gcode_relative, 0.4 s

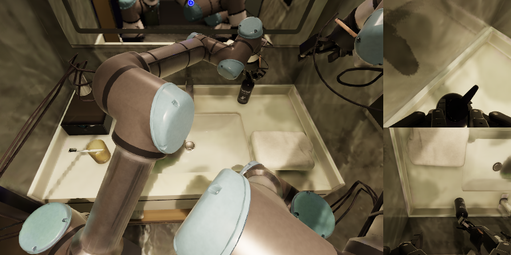R 379 -390 429, 49 2 -87, -1 100 2, 87. L 601 -317 179, 30 -31 -90, -71 -71 0, 28. Camera -111 -1 763, 60 -5 -80, -4 -100 3

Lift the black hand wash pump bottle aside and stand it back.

T2 G91 G1 X-2.0 Y0.2 Z4.2 A0.0 B0.0 C0.0 S0.4
